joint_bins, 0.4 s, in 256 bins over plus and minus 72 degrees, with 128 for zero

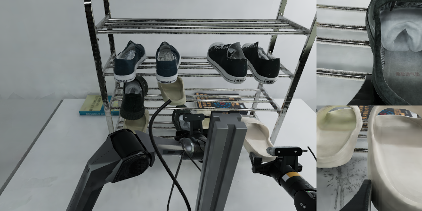R joints 9 51 -2 12 -29 -8, 263 -286 143, 96 3 -29, 4 -100 1, 84. L joints -60 123 -88 75 57 -112, 392 -49 122, 88 9 -48, 10 -99 0, 76. Camera -242 69 678, 83 0 -56, 1 -100 0

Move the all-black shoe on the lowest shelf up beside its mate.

127 167 116 128 99 131 118 128 128 128 128 128 128 96
